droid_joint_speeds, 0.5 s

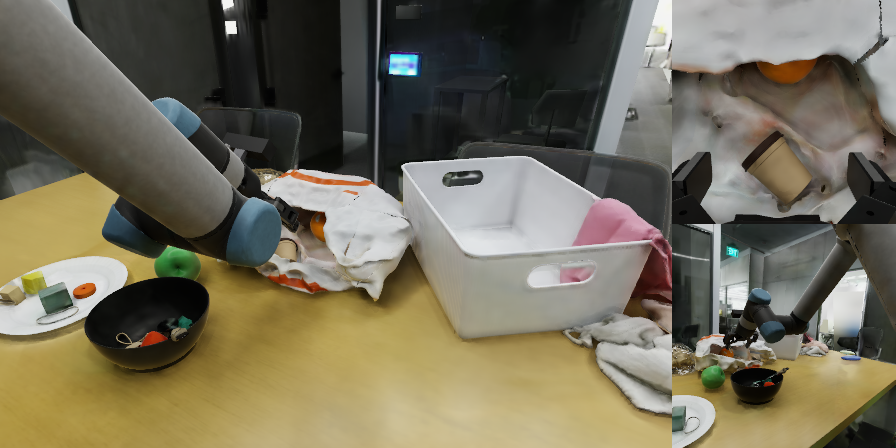R joints -186 -59 111 -182 -94 5, 706 45 112, 64 -13 -76, -21 -98 0, 85. Camera 115 -314 451, 83 33 -46, 36 -93 -3

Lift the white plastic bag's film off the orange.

[0.00, 0.03, -0.02, -0.01, 0.00, 0.00, 0.00]
